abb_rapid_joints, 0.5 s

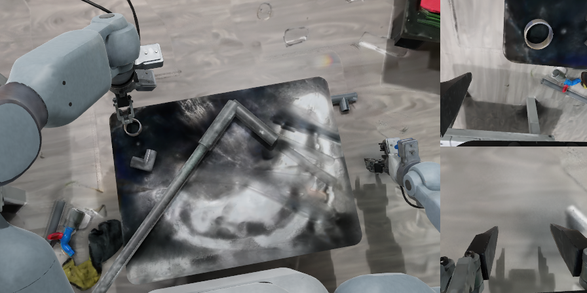R joints -83 20 8 85 71 -23 1, 321 -521 94, 38 1 -93, 1 -100 0, 55. L joints -62 -83 128 -84 -77 33 46, 510 166 396, -2 18 -98, -99 -11 0, 101. Camera 145 -13 1381, 22 -4 -97, -17 -99 0
T_ROB_R: MoveAbsJ [-83.4,20.1,7.7,84.5,71.2,-22.6,1.3], vmax, fine, tool0;
T_ROB_R: g_MoveTo 54.8;
T_ROB_L: MoveAbsJ [-62.4,-82.6,127.5,-83.9,-76.8,33.4,46.3], vmax, fine, tool0;
T_ROB_L: g_MoveTo 101.0;

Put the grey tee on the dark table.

T_ROB_R: MoveAbsJ [-52.3,39.5,0.4,64.0,55.9,-36.0,-2.1], vmax, fine, tool0;
T_ROB_R: g_MoveTo 55.6;
T_ROB_L: g_MoveTo 101.4;
